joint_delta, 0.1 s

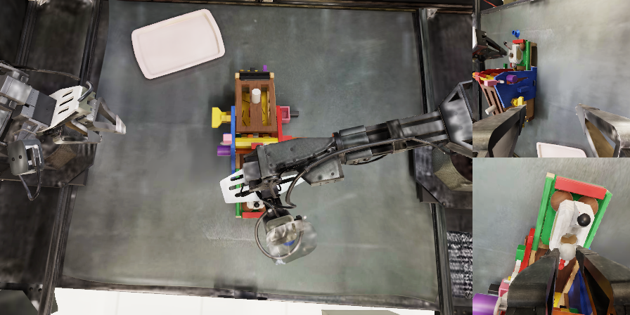R joints 13 24 -11 -1 76 -96, -95 -10 121, 0 1 -100, -32 95 1, 14. L joints -12 -56 49 1 63 71, -32 268 232, -12 -56 -82, -10 83 -55, 62. Camera -225 26 863, 25 2 -97, 5 -100 0

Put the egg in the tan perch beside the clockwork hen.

R492513489504502504496 L497526498501497501501
